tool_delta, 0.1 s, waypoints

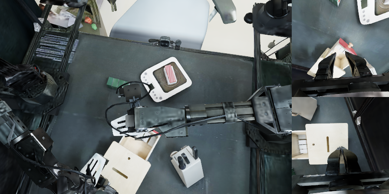R -122 624 -95, 41 88 -23, -51 1 -86, 0. L -29 620 82, -8 99 7, 97 6 25, 28. Camera 745, 0 96 30, 100 0 0

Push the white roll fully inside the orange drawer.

R498500503501499500500 L506488495499503530501
